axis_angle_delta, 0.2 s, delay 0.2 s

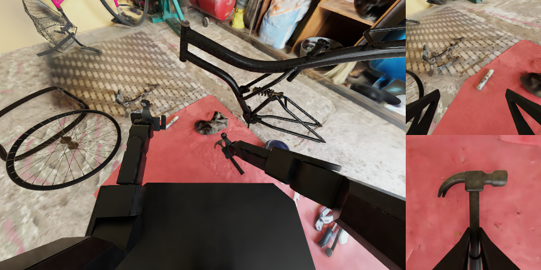R 528 -121 22, 29 17 -94, 52 -86 0, 14. L 611 275 264, 85 10 -51, 2 -99 -16, 99. Base. Camera 219 26 770, 49 0 -87, 0 -100 0

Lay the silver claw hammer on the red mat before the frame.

right position: 0.0 0.8 1.6; rotation: -0.56 0.83 -0.03 0.7; gripper: 4.6
left position: 0.0 0.0 0.0
base: 0.0 0.0 0.0
